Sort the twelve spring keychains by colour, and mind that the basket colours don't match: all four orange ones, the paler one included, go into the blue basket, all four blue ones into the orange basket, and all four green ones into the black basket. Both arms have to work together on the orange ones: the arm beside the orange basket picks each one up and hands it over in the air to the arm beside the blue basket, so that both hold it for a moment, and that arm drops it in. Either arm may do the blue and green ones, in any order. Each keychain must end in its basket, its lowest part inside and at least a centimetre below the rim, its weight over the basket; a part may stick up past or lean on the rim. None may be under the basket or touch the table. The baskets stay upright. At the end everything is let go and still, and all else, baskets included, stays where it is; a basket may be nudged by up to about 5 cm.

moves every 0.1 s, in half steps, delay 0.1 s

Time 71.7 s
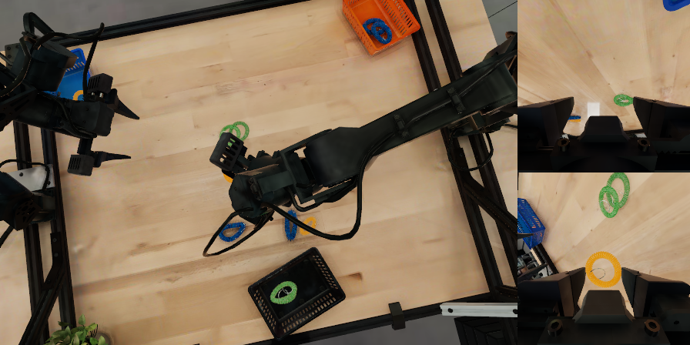C582 R483656276436574519568567469044 L440659289565576492516497599073

R433486510519476524490 L560496461494496469500
R433488510519476524490 L560496461494496469500
R440492508516478521490 L560494464494498469500
R445494507513480519490 L562492468494498469500
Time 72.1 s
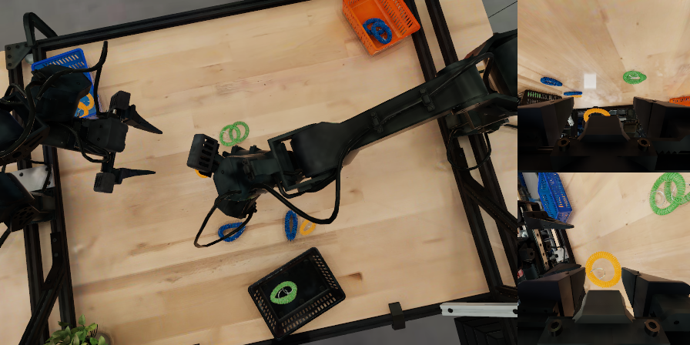C582 R470654278422561515560579489044 L452658281580560491512498599073

R459500506507488511490 L559494478494496472500
R470504502503494505490 L556494489495496478500
R486504501 L542494496497498487500
R494500501 L532496495
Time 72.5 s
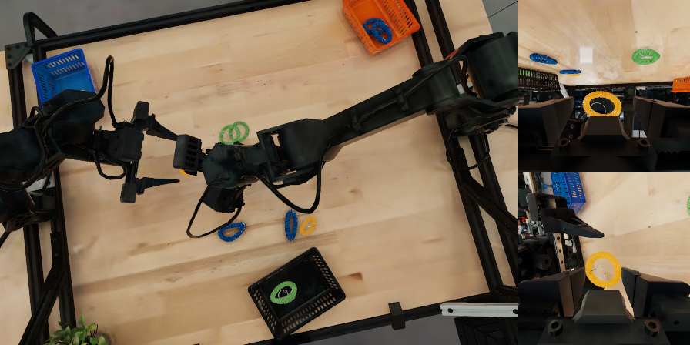C582 R464655279419557512557582495044 L464657278588546492510499600073

L520500498
L511502499
L504500501498500499460
L502500501498500499460
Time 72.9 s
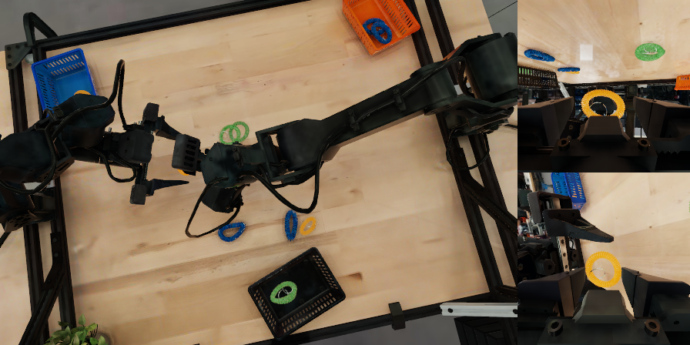C582 R463655279419557512557582495044 L466657278588546492510499599061

L500500500500500500460
L502498501500498500460
L500500500500498500460
L500498500500500500460
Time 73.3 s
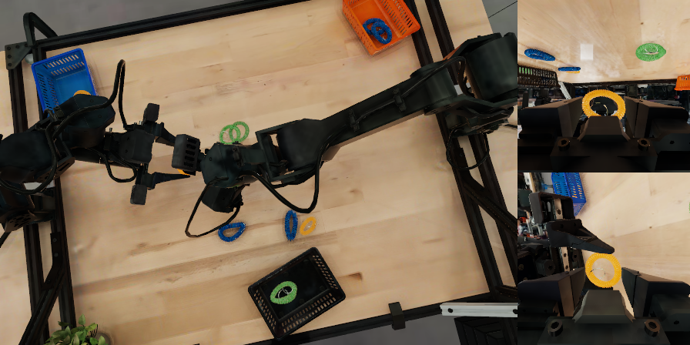C582 R463655279419557512557582495044 L466657278588546492510499600048

hold
hold
hold
hold
